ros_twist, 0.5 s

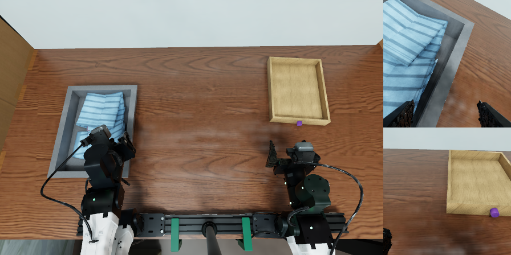R 246 -250 149, 97 -5 -25, -3 -100 8, 89. L 271 291 151, 84 15 -53, 34 -90 28, 48. Camera 64 35 799, 35 3 -94, 1 -100 -3

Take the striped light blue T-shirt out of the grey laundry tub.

right_twist: {linear: {x: 0.000, y: 0.000, z: 0.000}, angular: {x: 0.00, y: 0.00, z: 0.00}}
right_gripper: {position: 0.089}
left_twist: {linear: {x: 0.043, y: 0.092, z: -0.018}, angular: {x: -0.35, y: 0.45, z: 0.50}}
left_gripper: {position: 0.036}
